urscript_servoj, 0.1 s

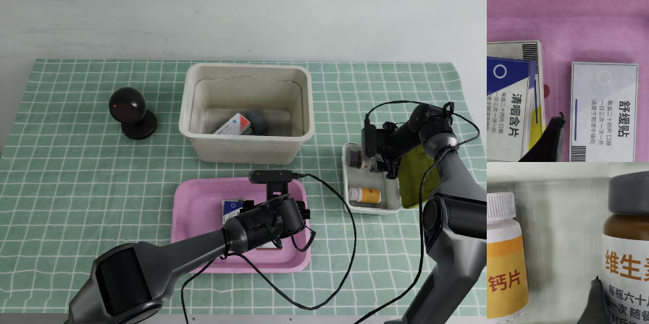R joints -12 120 -93 12 63 -102, 434 -342 55, 11 17 -98, 99 -9 9, 49. L joints -62 116 -97 21 65 -70, 273 -65 102, 35 0 -94, 0 -100 0, 80. Camera 5 -3 862, 46 0 -89, 0 -100 0
servoj([-0.2016, 2.0993, -1.6174, 0.2099, 1.0961, -1.7716]) # right
rq_move(129) # right
servoj([-1.0886, 2.0294, -1.6857, 0.3680, 1.1395, -1.2147]) # left
rq_move(51) # left

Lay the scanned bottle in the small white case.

servoj([-0.2108, 2.1114, -1.5974, 0.2164, 1.0674, -1.7835]) # right
rq_move(145) # right
rq_move(49) # left
